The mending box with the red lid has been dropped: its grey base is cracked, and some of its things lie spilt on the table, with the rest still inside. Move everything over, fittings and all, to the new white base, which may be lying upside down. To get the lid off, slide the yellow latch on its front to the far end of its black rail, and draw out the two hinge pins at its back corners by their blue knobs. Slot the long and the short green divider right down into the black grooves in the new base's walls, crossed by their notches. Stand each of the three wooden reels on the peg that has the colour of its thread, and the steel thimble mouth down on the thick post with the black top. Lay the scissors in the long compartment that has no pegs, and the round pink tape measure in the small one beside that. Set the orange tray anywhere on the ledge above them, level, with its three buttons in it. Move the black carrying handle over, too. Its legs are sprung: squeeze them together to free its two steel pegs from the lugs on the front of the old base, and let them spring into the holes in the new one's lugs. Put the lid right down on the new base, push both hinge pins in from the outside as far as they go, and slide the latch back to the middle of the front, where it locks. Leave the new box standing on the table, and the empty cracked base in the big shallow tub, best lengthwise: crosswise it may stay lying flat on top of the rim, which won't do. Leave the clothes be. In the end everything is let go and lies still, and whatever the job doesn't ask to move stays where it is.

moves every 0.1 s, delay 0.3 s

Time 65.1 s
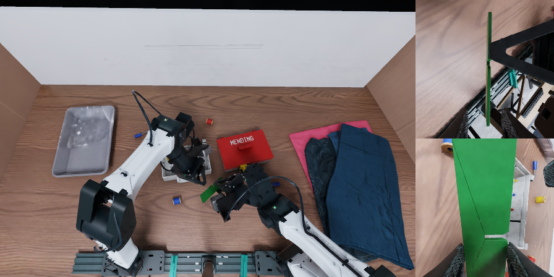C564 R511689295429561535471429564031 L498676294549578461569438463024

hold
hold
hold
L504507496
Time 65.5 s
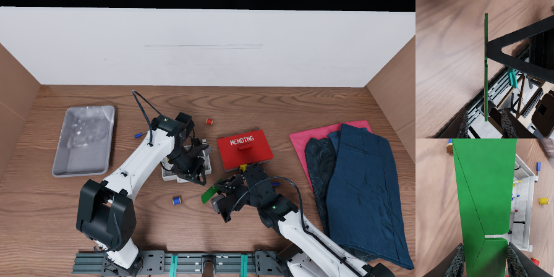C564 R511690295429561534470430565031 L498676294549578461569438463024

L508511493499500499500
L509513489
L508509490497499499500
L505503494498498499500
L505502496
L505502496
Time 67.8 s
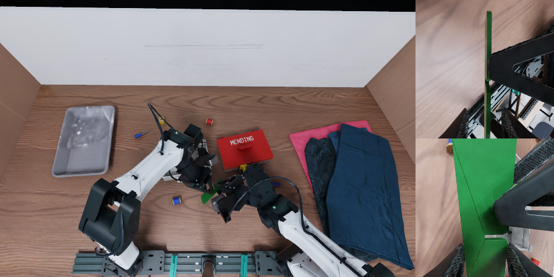C564 R511690295429561534470430565031 L503685289550577460569437465024

hold
L500500500500500500476
L500500500500500500476
L500500500500500500494
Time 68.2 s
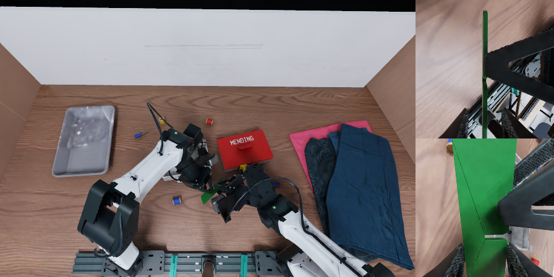C564 R511690295429561534470430565031 L503684289550577460569437464024

hold
hold
hold
hold
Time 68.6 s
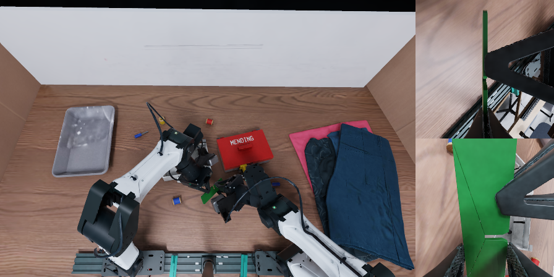C564 R511690295429561534470430565031 L503684289550577460569437464002

hold
hold
hold
R500500501500500500517
R500500501500500500517
R500500500500500500510
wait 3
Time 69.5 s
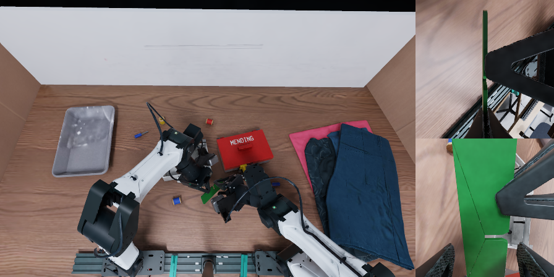C564 R511690295429561534470430565047 L503684289550577460569437464002

R511491495
R522482490502500501500
R520477490504499502500
R513478492501500507500
R510488492493502511500
R513491493488505514500 L496502509504495503499
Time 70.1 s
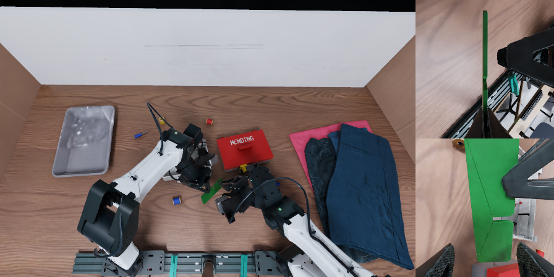C564 R516688293430562535472431567047 L503684289550577460569437464002

R515493491484506516500 L492503518508490507499
R512494490483506518500 L488504524510486511499
R507494491483505519500 L484506527511483515499
R504495490483505519500 L481509529511481516499
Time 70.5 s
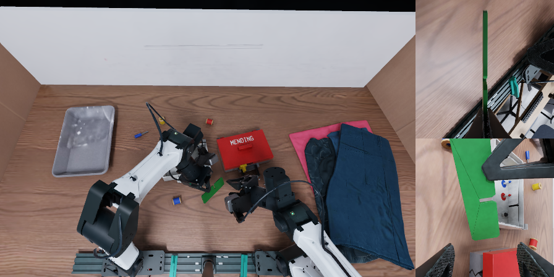C564 R522684293427557538486433573047 L504685291552578465569438464002

R503495492483506519500 L478510530511480517499
R504495493483507519500 L477510530511479517499
R504494494483507519500 L477510531511479518499
R505493494483507520500 L477510531512478518499
